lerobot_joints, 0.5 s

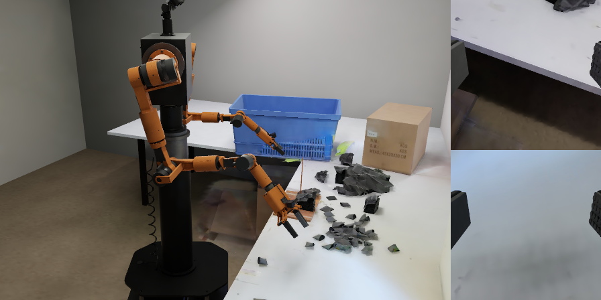R joints 104 -90 -72 -87 -18 57 22, 524 -500 158, 59 -39 -71, -59 -81 -4, 73. L joints -81 -89 103 -101 16 45 -21, 561 403 138, 75 2 -66, 3 -100 0, 73. Torso joints 112. Base. Camera 256 -1899 987, -1 94 -34, 100 1 0
{"right_j1.pos": 104.0, "right_j2.pos": -90.2, "right_j3.pos": -72.2, "right_j4.pos": -86.8, "right_j5.pos": -17.5, "right_j6.pos": 57.1, "right_j7.pos": 22.0, "right_grip.pos": 100, "left_j1.pos": -80.6, "left_j2.pos": -89.1, "left_j3.pos": 102.7, "left_j4.pos": -100.9, "left_j5.pos": 16.5, "left_j6.pos": 44.8, "left_j7.pos": -20.6, "left_grip.pos": 100, "t1.pos": 111.6, "forward.pos": 0.0, "left.pos": 0.0, "turn_left.pos": 0.0}

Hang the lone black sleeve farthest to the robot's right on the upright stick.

{"right_j1.pos": 108.6, "right_j2.pos": -95.6, "right_j3.pos": -60.9, "right_j4.pos": -82.8, "right_j5.pos": -39.7, "right_j6.pos": 63.5, "right_j7.pos": 45.1, "right_grip.pos": 100, "left_j1.pos": -80.6, "left_j2.pos": -89.1, "left_j3.pos": 102.7, "left_j4.pos": -100.9, "left_j5.pos": 16.5, "left_j6.pos": 44.8, "left_j7.pos": -20.6, "left_grip.pos": 100, "t1.pos": 111.6, "forward.pos": -0.2, "left.pos": 0.0, "turn_left.pos": 0.0}
